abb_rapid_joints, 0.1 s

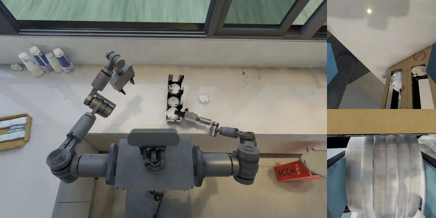R joints 135 -60 -14 66 37 42 -94, 435 -140 98, 35 93 -10, 29 -21 -93, 47. L joints -161 -104 125 -56 -40 116 -102, 509 191 317, 0 -13 -99, 82 -57 7, 82. Camera -125 -20 1248, 46 -2 -89, -1 -100 1
T_ROB_R: MoveAbsJ [135.2,-59.9,-13.9,65.8,36.6,42.2,-93.7], vmax, fine, tool0;
T_ROB_R: g_MoveTo 46.7;
T_ROB_L: MoveAbsJ [-161.2,-104.0,124.5,-56.5,-39.6,115.9,-101.9], vmax, fine, tool0;
T_ROB_L: g_MoveTo 81.7;

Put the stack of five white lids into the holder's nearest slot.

T_ROB_R: MoveAbsJ [135.1,-60.7,-14.5,64.5,37.4,42.2,-94.4], vmax, fine, tool0;
T_ROB_R: g_MoveTo 42.7;
T_ROB_L: g_MoveTo 82.0;
